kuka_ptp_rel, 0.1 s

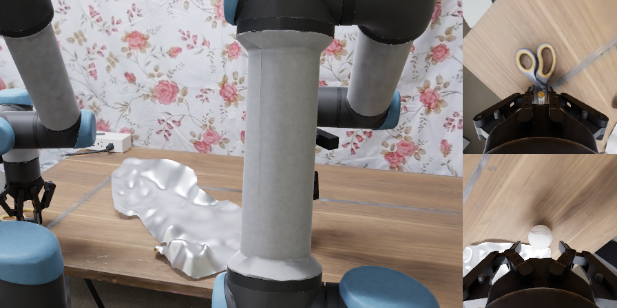R joints -174 -74 112 -128 -90 54, 508 -61 95, 0 0 -100, -74 -68 0, 85. L joints -161 -72 123 -141 -90 -31, 412 529 30, 0 0 -100, 76 -65 0, 25. Camera -584 -211 603, 91 24 -34, 25 -97 0

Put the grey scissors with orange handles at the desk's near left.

L: PTP_REL {A1 0.02, A2 -0.02, A3 0.05, A4 -0.03, A5 0.00, A6 0.02}
L: GRIP(0.4)
